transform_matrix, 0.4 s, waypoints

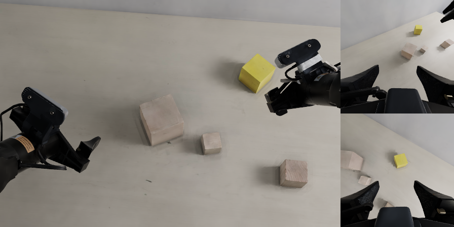R 443 -239 179, 45 25 -86, 56 -83 5, 92. L 288 177 226, 65 -33 -69, -50 -86 -6, 99. Camera 6 -38 944, 42 5 -91, 11 -99 0
right matrix: 0.697 0.556 0.452 0.443 0.497 -0.830 0.254 -0.239 0.516 0.048 -0.855 0.179; gripper: 0.092
left matrix: 0.575 -0.500 0.648 0.288 -0.384 -0.864 -0.327 0.177 0.723 -0.061 -0.688 0.226; gripper: 0.099

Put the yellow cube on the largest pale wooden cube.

right matrix: 0.573 0.733 0.367 0.534 0.627 -0.680 0.380 -0.217 0.529 0.012 -0.849 0.118
left matrix: 0.483 -0.269 0.833 0.223 -0.144 -0.963 -0.228 0.237 0.864 -0.010 -0.504 0.224; gripper: 0.100
